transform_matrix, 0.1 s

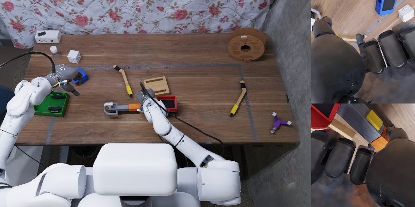R 492 36 56, 0 -7 -100, -100 -2 0, 25, tips -53 -146 234, -51 -181 235, -23 -145 131, -4 -146 130, 13 -153 123. L 496 328 227, 1 0 -100, 100 2 1, 55, tips -66 141 220, -66 206 219, -29 158 121, -10 158 117, 5 162 110. Camera -166 -42 1252, 50 1 -87, 1 -100 0
right matrix: 0.022 -1.000 0.004 0.492 -0.997 -0.022 -0.073 0.036 0.073 -0.003 -0.997 0.056; gripper: 0.025; thumb: -0.053 -0.146 0.234; index: -0.051 -0.181 0.235; middle: -0.023 -0.145 0.131; ring: -0.004 -0.146 0.130; little: 0.013 -0.153 0.123
left matrix: -0.022 1.000 0.007 0.496 1.000 0.022 -0.002 0.328 -0.002 0.007 -1.000 0.227; gripper: 0.055; thumb: -0.066 0.141 0.220; index: -0.066 0.206 0.219; middle: -0.029 0.158 0.121; ring: -0.010 0.158 0.117; little: 0.005 0.162 0.110

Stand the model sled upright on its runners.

right matrix: 0.019 -1.000 0.000 0.491 -0.997 -0.019 -0.071 0.037 0.071 0.001 -0.997 0.051; gripper: 0.000
left matrix: -0.022 1.000 0.007 0.496 1.000 0.022 -0.003 0.328 -0.003 0.007 -1.000 0.227; gripper: 0.058
